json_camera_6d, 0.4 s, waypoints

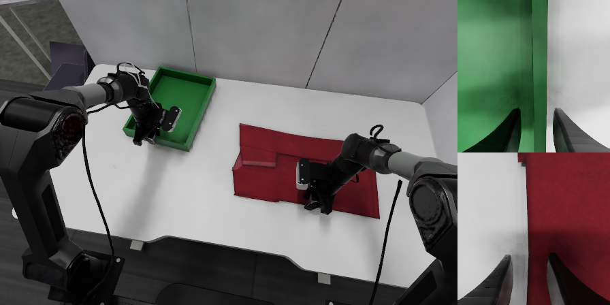R 221 134 710, -30 63 71, 17 -70 69, 26. L -230 -48 797, -1 51 86, -28 82 -49, 25. Camera 708, 0 -48 -88
{"right": {"position": [0.221, 0.134, 0.710], "rotation": [-0.940, -0.326, -0.102, 0.168, -0.701, 0.693], "gripper": 0.026}, "left": {"position": [-0.230, -0.048, 0.797], "rotation": [0.959, 0.248, -0.135, -0.282, 0.824, -0.491], "gripper": 0.025}}

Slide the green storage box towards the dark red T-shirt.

{"right": {"position": [0.222, 0.137, 0.711], "rotation": [-0.940, -0.328, -0.091, 0.175, -0.696, 0.696], "gripper": 0.022}, "left": {"position": [-0.230, -0.047, 0.798], "rotation": [0.961, 0.244, -0.133, -0.278, 0.824, -0.494], "gripper": 0.022}}
